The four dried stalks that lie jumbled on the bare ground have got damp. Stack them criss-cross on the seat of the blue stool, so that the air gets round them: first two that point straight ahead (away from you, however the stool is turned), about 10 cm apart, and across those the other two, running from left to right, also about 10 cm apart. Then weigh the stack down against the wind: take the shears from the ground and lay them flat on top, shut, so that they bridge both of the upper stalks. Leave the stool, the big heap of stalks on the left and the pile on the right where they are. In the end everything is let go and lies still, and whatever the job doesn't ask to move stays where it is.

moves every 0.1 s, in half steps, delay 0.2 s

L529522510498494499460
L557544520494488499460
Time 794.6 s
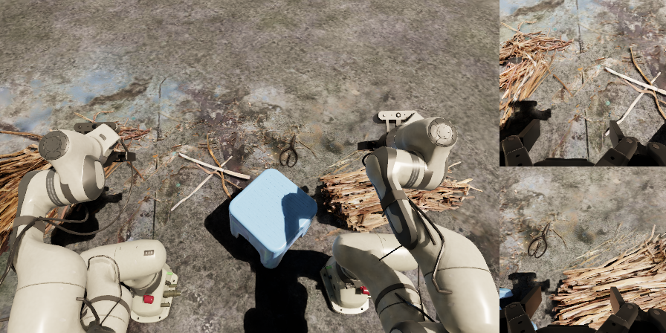C559 R606703388500587549600499502088e593661237 L381707378496588547600502505089e409660231

L584568534491480500460
L590570539489474499463
L593572538487470498472
L594570536487466495482
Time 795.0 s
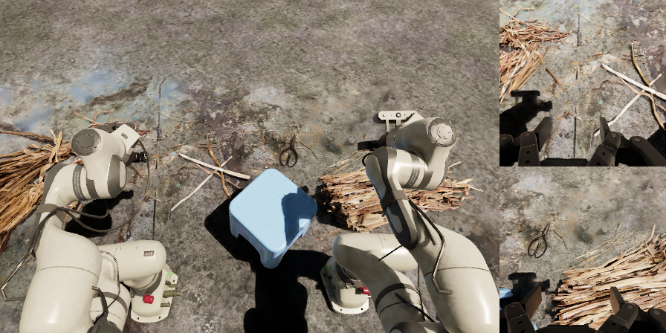C559 R606703388500587549600499502088e593661237 L399721383490592539598501522052e411653240

L591568537487464495491
L590570539485462495500
L590572539486460493500
L589572541484460492500
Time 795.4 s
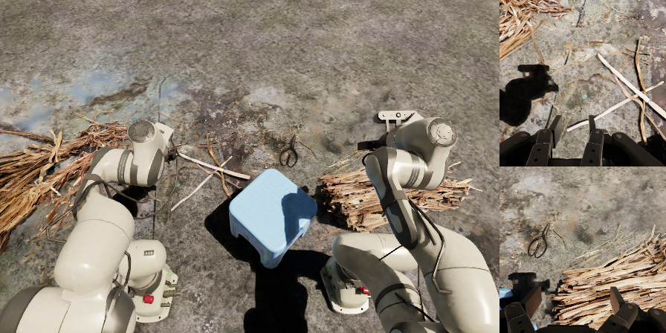C559 R606703388500587549600499502088e593661237 L419737390486596525588501548038e416642261

L587574540487460491500
L587574540488460489500
L584576543489462490500
L584578543490462488500
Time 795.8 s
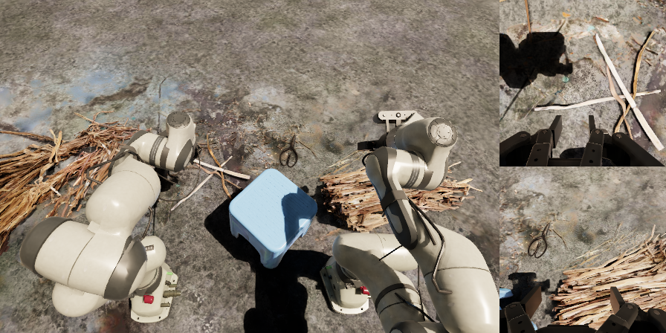C559 R606703388500587549600499502088e593661237 L438753398488599511569500572038e415636289

L584582547490466488500
L580584545492468489500
L579584547494470490500
L576584545496474491500
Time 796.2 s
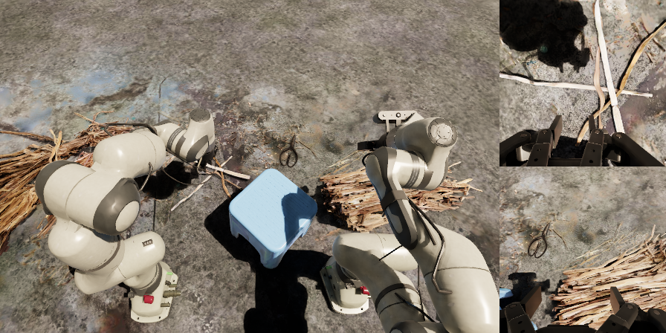C559 R606703388500587549600499502088e593661237 L455771406496600501548501588038e407640320

L565574540498484495500
L551562537501490498500
L535546529
L528536523
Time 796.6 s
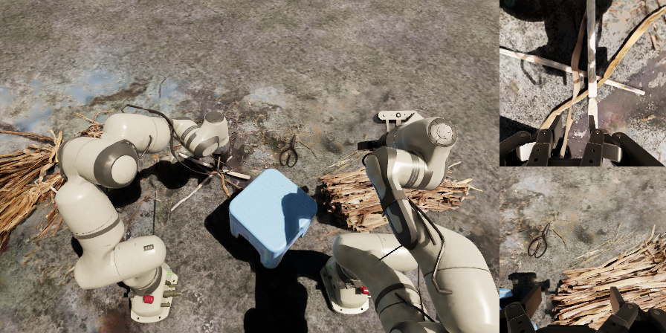C559 R606703388500587549600499502088e593661237 L468786413500600499538501593038e402650342

L513518513
L504504506
hold
hold
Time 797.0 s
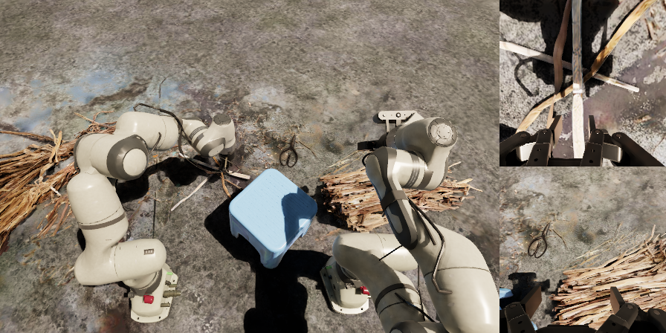C559 R606703388500587549600499502088e593661237 L471789416500600499538500593038e403654347

hold
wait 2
L491520504
L483540507498502499500
L490548506
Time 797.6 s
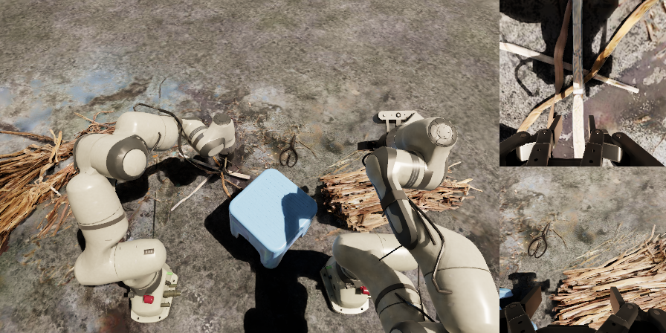C559 R606703388500587549600499502088e593661237 L470790416499600500538501593038e403655348

L500542504
L504522504
L503516504
L500510504503500499462
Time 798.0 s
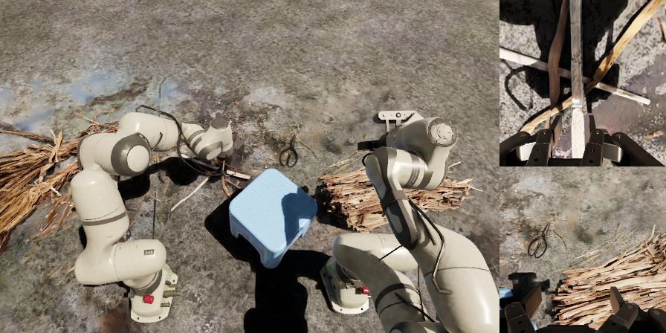C559 R606703388500587549600499502088e593661237 L468798416500600499538501592038e403659351

L501508503503500499462
L502502501500500500465
L500500500500500500475
L499500502500500500484
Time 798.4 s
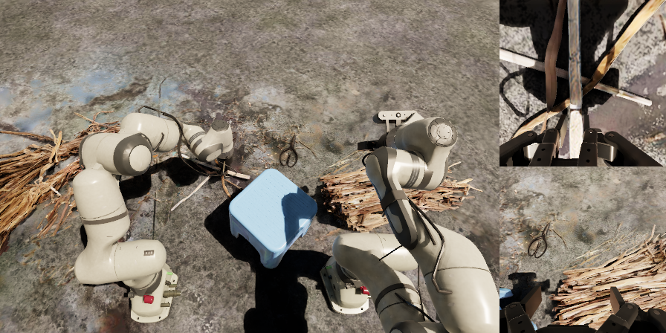C559 R606703388500587549600499502088e593661237 L468799416500600499539500592017e403659352

L500502500500500500484
L500500500500500500484
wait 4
L500480500
L500460500
L499422497
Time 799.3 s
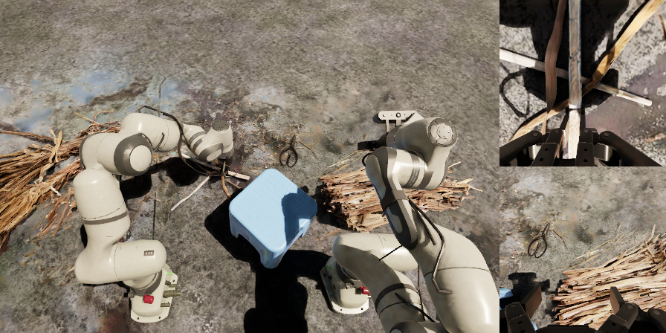C559 R606703388500587549600499502088e593661237 L469799417501600500538500592017e404657350

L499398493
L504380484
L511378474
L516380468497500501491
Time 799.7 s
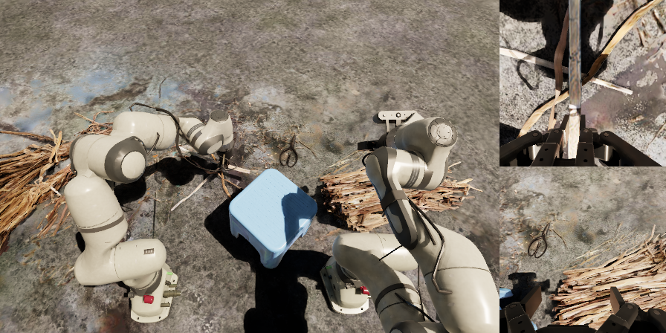C559 R606703388500587549600499502088e593661237 L470775416500600500538500592005e405648337

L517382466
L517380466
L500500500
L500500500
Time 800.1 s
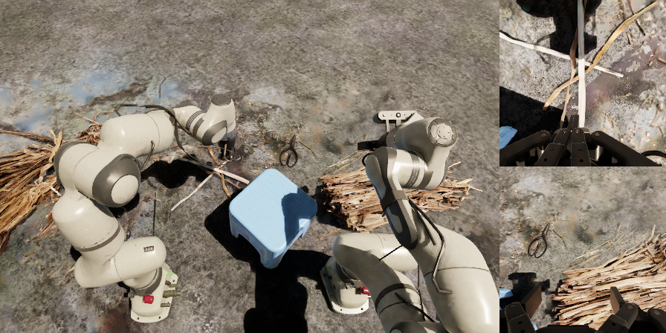C559 R606703388500587549600499502088e593661237 L474753410500600500538500592000e407641326

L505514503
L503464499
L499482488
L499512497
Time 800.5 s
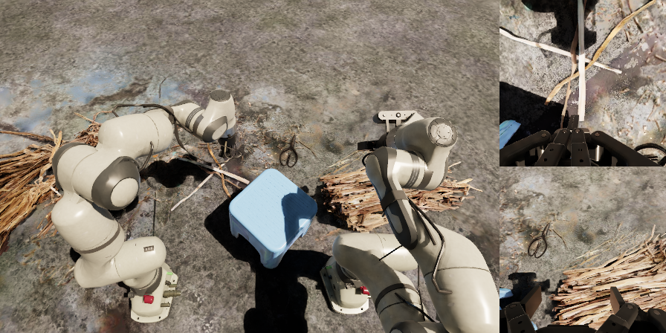C559 R606703388500587549600499502088e593661237 L474751410500600500539500592000e407640324

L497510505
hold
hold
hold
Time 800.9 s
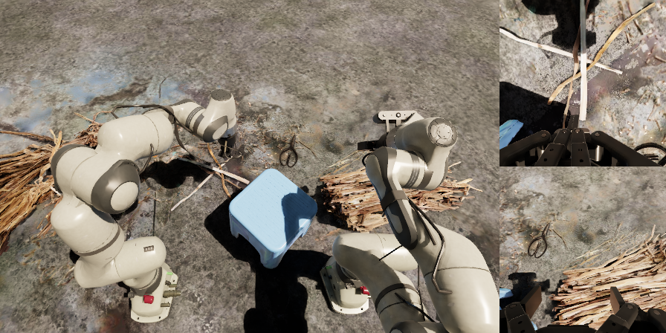C559 R606703388500587549600499502088e593661237 L474753410500600499539500592000e408639322

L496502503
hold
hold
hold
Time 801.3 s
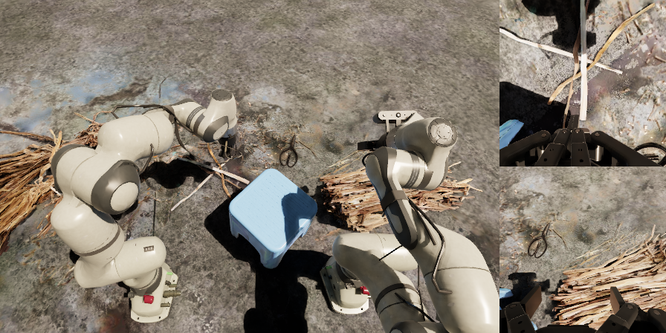C559 R606703388500587549600499502088e593661237 L474753410500600499538501592000e408639322

L496536503502500501538
L496572504502498501538
L496610507503498499535
L494618512502498501526
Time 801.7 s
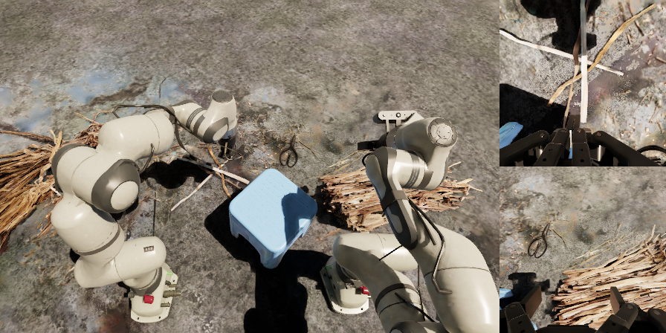C559 R606703388500587549600499502088e593661237 L473763410499600500538501593017e407642328

L492602512502498501517
L498586508502498501508
L498560508
L498550504
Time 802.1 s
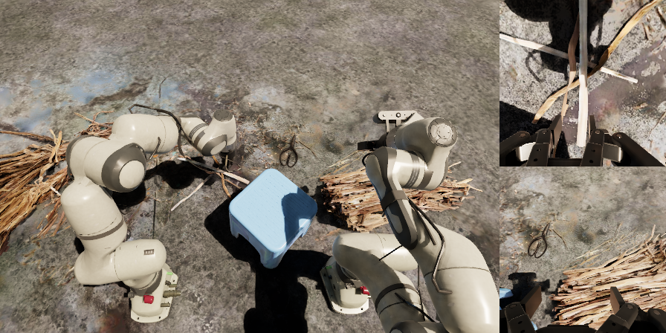C559 R606703388500587549600499502088e593661237 L472782411499600500537501593039e406648338

L500524504
L500506504
L501494503
L500496500
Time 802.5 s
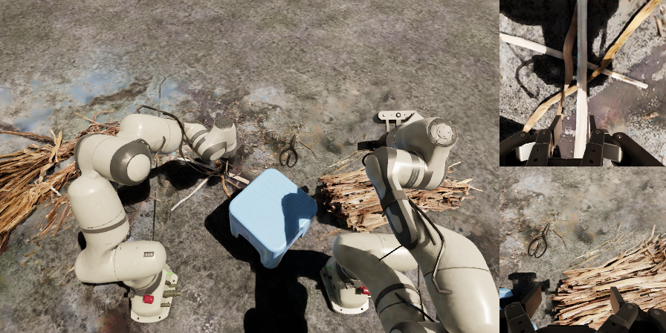C559 R606703388500587549600499502088e593661237 L472789412499600500537500593039e407651343

hold
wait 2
L493516505
L487534512
L492546512
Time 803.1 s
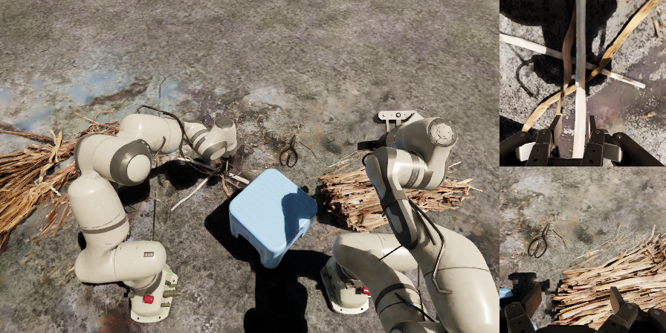C559 R606703388500587549600499502088e593661237 L470790412498600500536500593039e407653344

L500544509
L503530504
L503522504
L502518505
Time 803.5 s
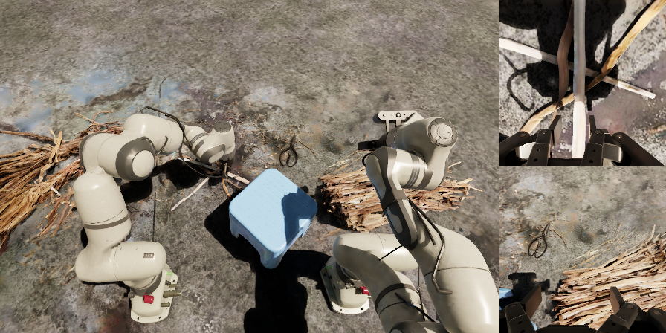C559 R606703388500587549600499502088e593661237 L470798413498600500536500593039e408656348

L502516505
L503510504501500498462
L501504503501500498462
L501502503500500500465
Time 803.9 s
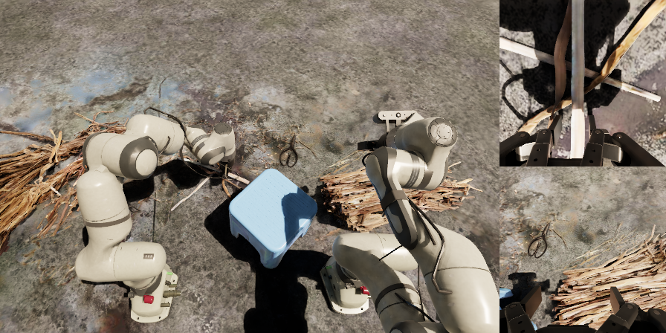C559 R606703388500587549600499502088e593661237 L470800413499600500536500593036e408657349

L502502501500500500475
L502502501500500500484
L502502501500500500484
L501502503500500500484
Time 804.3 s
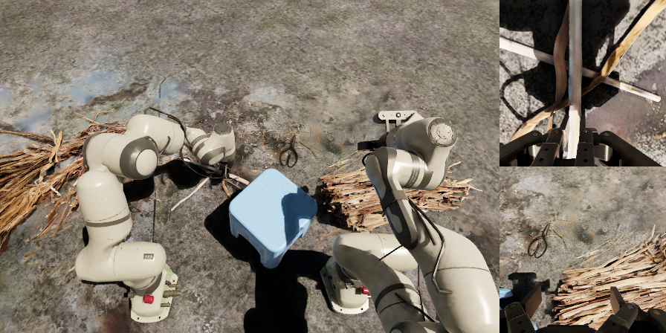C559 R606703388500587549600499502088e593661237 L470800413499600500536500593017e408657349

hold
hold
hold
hold
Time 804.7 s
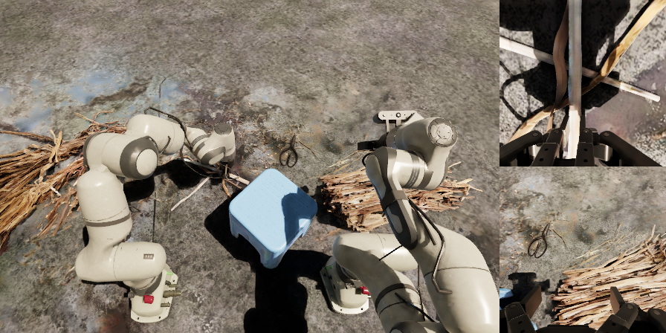C559 R606703388500587549600499502088e593661237 L470800414499600500536500593017e408657349

L500500500500500500514
L500500500500500500511
L500500500500500500511
hold
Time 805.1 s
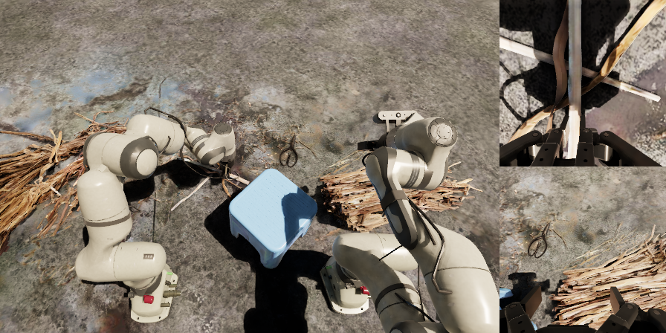C559 R606703388500587549600499502088e593661237 L470800414499600500536500593026e408657349

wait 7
L500502500
L500506500
L500508500
L500508500
L502506501500500500473
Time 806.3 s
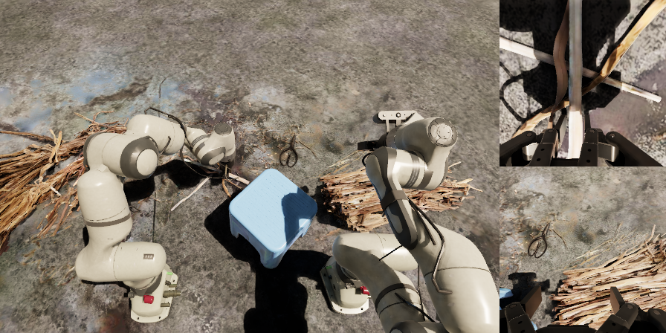C559 R606703388500587549600499502088e593661237 L470801413499600500536500593028e408658350

L501504503500500500473
L501504503500500500476
L501504503500500500484
L501504503500500500484
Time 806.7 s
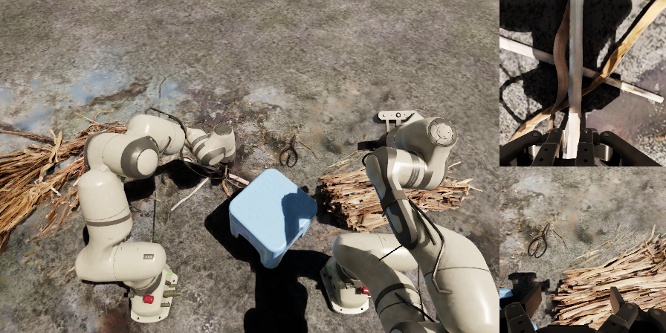C559 R606703388500587549600499502088e593661237 L470801413499600500536500593017e408658350

L501502503500500500484
hold
hold
hold
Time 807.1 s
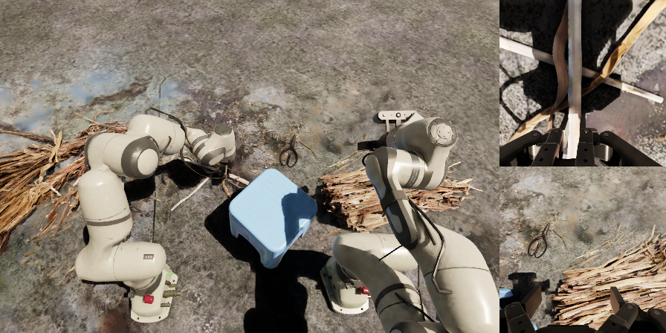C559 R606703388500587549600499502088e593661237 L470801414499600500536500593017e409658350

hold
L500480500
L500458500
L500414496
L498388490
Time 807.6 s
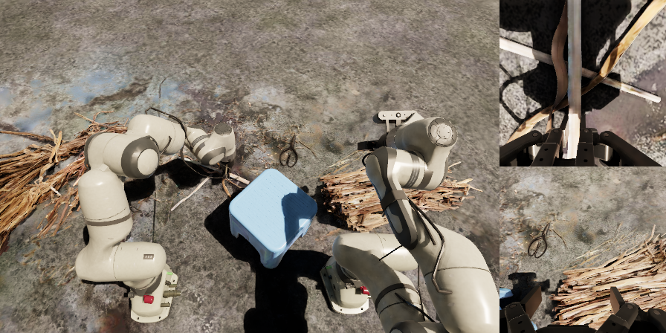C559 R606703388500587549600499502088e593661237 L470796415499600501536500593017e408654345

L502372483498508499490
L506372479498516499490
L508372475498520499490
L508370475497524501490
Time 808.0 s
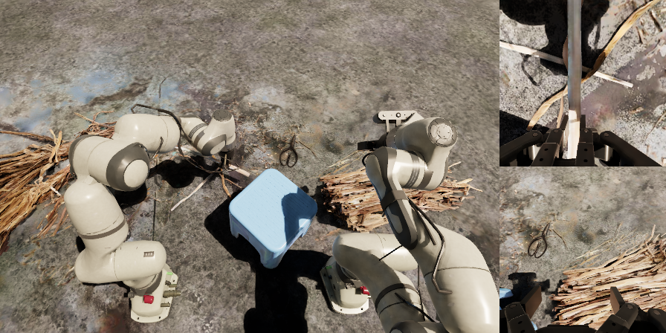C559 R606703388500587549600499502088e593661237 L471773413499600501542499591017e408645334

L511370474497526501490
L513372475497528501490
L518378464498530499490
L526382453496532498490
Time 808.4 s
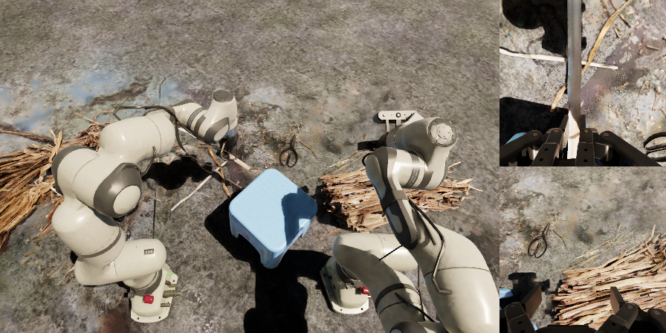C559 R606703388500587549600499502088e593661237 L475742409499600502561500579017e411637315

L542398431497532501490
L552412419497534501490
L565444403497534501490
L566462397498534499490
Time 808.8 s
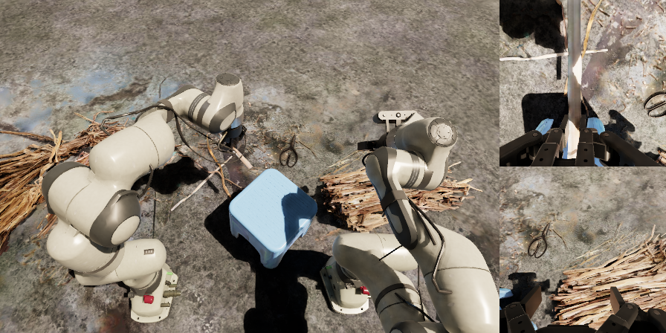C559 R606703388500587549600499502088e593661237 L483723397499600501577500564017e414635302

L570488392498534499490
L570500392500534500490
L570512392499532502490
L572514393497530501490
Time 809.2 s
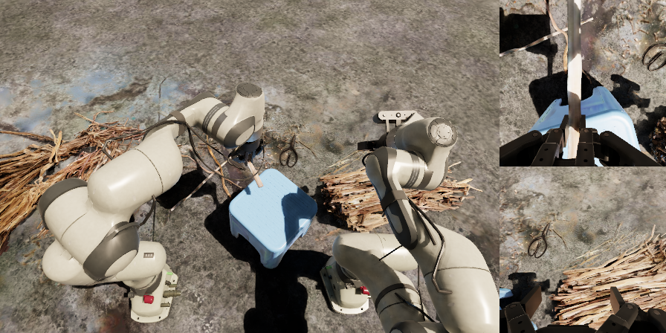C559 R606703388500587549600499502088e593661237 L500718373499600501592501538017e416634290

L570514394498528499490
L570514397500528500490
L571516395500524500490
L573516396499522502490
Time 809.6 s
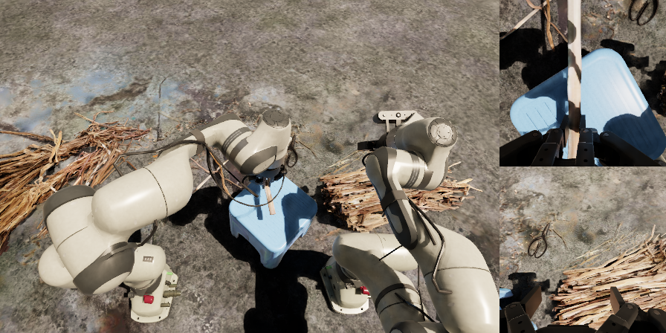C559 R606703388500587549600499502088e593661237 L514720353499600501598501520017e417635287

L563514411499518502490
L554510424500512500490
L540508444
L530508455
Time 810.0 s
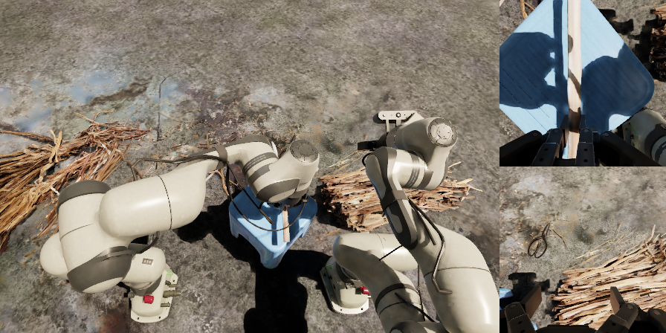C559 R606703388500587549600499502088e593661237 L528723333499600500600501506017e419635289

L513506480
L503504495
hold
L497502496
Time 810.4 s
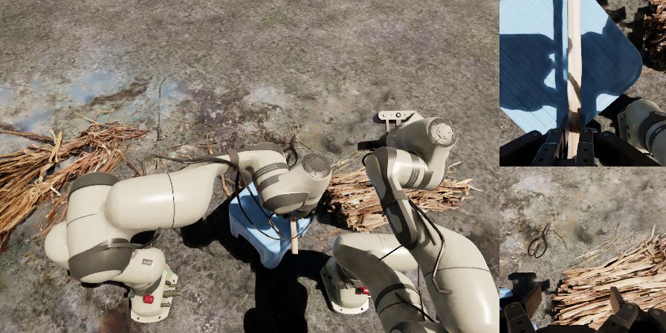C559 R606703388500587549600499502088e593661237 L532723328499600501600501506017e420635293

L497504496
L497504496
hold
hold
hold
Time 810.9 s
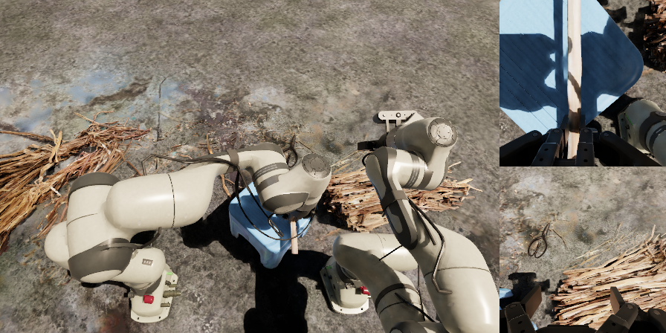C559 R606703388500587549600499502088e593661237 L532724327499600501600501506017e420635293

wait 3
L498520504497500501490
L497542505496502500490
L501552507
L502546505
L502530501
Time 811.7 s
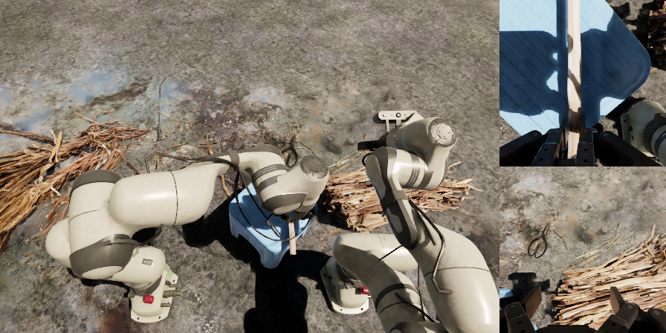C559 R606703388500587549600499502088e593661237 L531732329499600498600501505017e420635296

L501524498
L503518499
L502516501
L503508499498500499520
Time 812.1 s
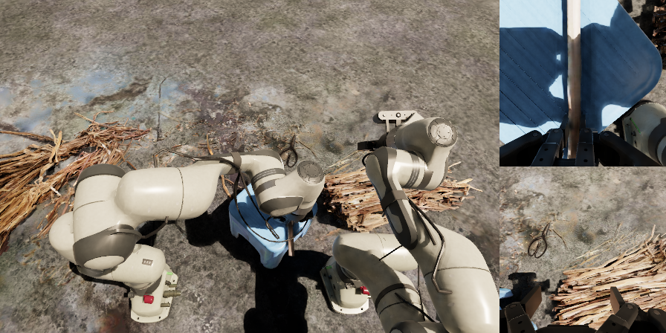C559 R606703388500587549600499502088e593661237 L531736328499600499600501505017e421636299

L502504501498500499520
L500500500500500500519
L500500500500500500511
hold
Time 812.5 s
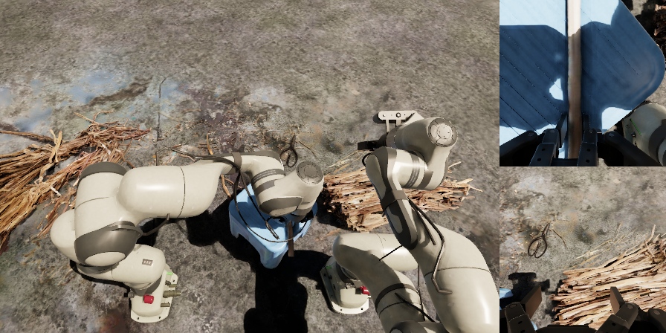C559 R606703388500587549600499502088e593661237 L531737329499600498600501505036e421636300

hold
hold
L501476498
L501452498
L483420516499498502500
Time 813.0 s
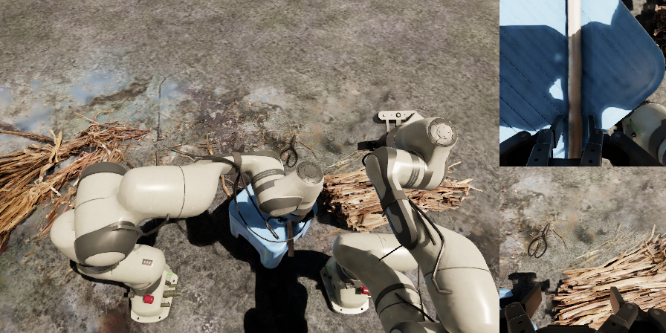C559 R606703388500587549600499502088e593661237 L532736328500600498600500505037e420636298

L466410532499496502500
L435450566500490500500
L416496581500484500500
L408528592498480499500
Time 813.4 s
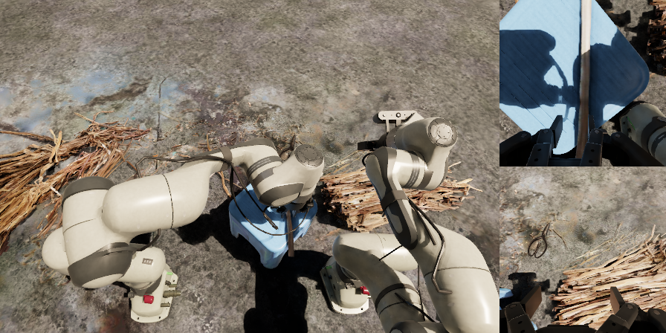C559 R606703388500587549600499502088e593661237 L522721338499600499599501511037e418635287

L415522592498480499500
L416516590500478500500
L414518589502476501500
L414520589503476499500
